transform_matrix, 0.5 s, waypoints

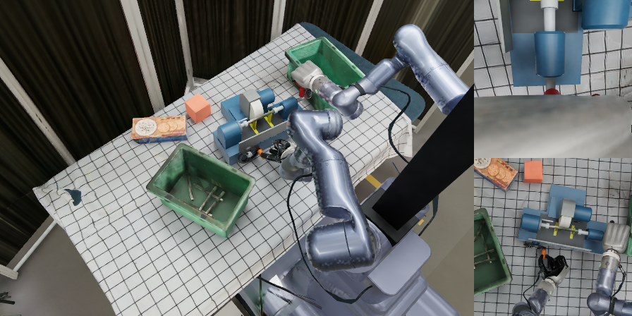R 484 -236 159, 9 -1 -100, 98 -18 9, 35, tips -13 92 121, -28 122 144, -27 72 89, -41 85 76, -54 84 63. L 417 6 59, 74 52 -42, 6 -67 -74, 18, tips 0 100 109, 18 120 135, 22 85 85, 38 88 75, 62 88 84. Camera -26 490 1081, 41 -34 -85, -63 -77 0
right matrix: 0.180 0.980 0.089 0.484 0.984 -0.180 -0.010 -0.236 0.006 0.089 -0.996 0.159; gripper: 0.035; thumb: -0.013 0.092 0.121; index: -0.028 0.122 0.144; middle: -0.027 0.072 0.089; ring: -0.041 0.085 0.076; little: -0.054 0.084 0.063
left matrix: 0.665 0.055 0.745 0.417 -0.530 -0.668 0.523 0.006 0.526 -0.742 -0.415 0.059; gripper: 0.018; thumb: 0.000 0.100 0.109; index: 0.018 0.120 0.135; middle: 0.022 0.085 0.085; ring: 0.038 0.088 0.075; little: 0.062 0.088 0.084

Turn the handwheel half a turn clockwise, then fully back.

right matrix: 0.180 0.980 0.088 0.484 0.984 -0.180 -0.011 -0.236 0.005 0.089 -0.996 0.159; gripper: 0.042; index: -0.028 0.121 0.144
left matrix: 0.665 0.055 0.745 0.417 -0.529 -0.669 0.522 0.005 0.527 -0.741 -0.415 0.054; gripper: 0.000; thumb: 0.000 0.100 0.110
